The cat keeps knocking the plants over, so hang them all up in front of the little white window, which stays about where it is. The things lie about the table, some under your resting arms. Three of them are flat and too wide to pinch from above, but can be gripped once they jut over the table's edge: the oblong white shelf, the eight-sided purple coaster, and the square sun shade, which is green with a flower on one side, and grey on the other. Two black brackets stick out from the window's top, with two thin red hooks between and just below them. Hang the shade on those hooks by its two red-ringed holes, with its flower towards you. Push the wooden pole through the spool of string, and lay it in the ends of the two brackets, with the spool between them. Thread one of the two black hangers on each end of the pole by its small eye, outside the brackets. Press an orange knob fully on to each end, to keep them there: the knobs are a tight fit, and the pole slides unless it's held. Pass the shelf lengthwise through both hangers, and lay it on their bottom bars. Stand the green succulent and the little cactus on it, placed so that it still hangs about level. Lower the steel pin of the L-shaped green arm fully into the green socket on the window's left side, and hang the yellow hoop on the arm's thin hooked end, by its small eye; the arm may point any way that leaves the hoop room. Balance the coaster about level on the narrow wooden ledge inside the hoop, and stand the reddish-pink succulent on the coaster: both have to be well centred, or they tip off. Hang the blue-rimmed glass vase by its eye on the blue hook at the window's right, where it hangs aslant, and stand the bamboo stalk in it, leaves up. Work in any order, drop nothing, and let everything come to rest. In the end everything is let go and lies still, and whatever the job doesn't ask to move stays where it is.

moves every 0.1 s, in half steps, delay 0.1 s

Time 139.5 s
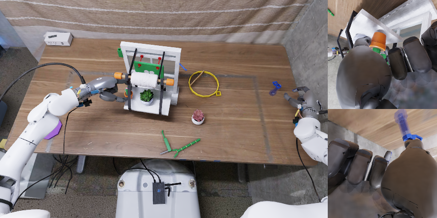C563 R648709375475567570406501465037e609621257 L457692364567574490515499599035e375658255

L510510496
L506510498
L502512498
L500510498
L498506500
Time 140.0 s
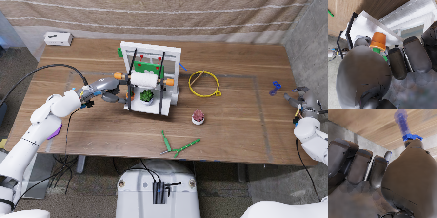C563 R648709375475567570406501465037e609621257 L459694363567574490515499599035e376659255

L498504500
L498504500
L498504500
L498504500
L498504498
L498504498
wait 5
L498504500
L496504498
L496504498500500500514
L496504500
L494506500500498500519
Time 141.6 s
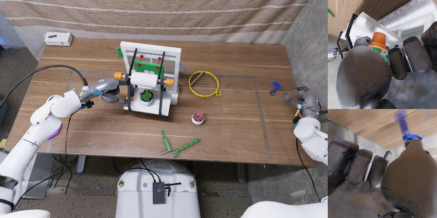C563 R648709375475567570406501465037e609621257 L458695363567574490515499599042e376659255

L496502500500498500509
hold
L500494502
L500494502
L502494502
L502492504
L502492504
L500492504
L502492502
L502492502
L502492502
L500494504
L500494504
L500494502
L500496502
L500496502
L500496502
L500496502
L500496502
L500496502
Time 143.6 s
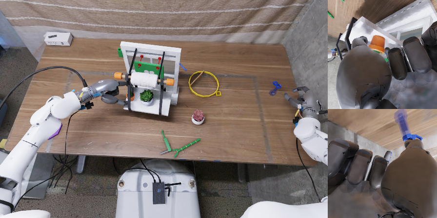C563 R648709375475567570406501465037e609621257 L458696363567574491515499599049e375658254

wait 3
L478498505
L454498508
L426500511
L414498510502500502500
L438494461520500503500
L470490413534502504500
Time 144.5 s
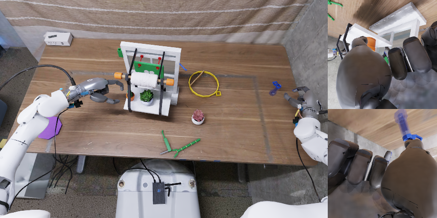C563 R648709375475567570406501465037e609621257 L443693363567574497514492599049e371654250

L510500365537514514494
L523508355537520522494
L544514362533530530493
L558524371528538537500e480456451
L579532394524546543495e488470501
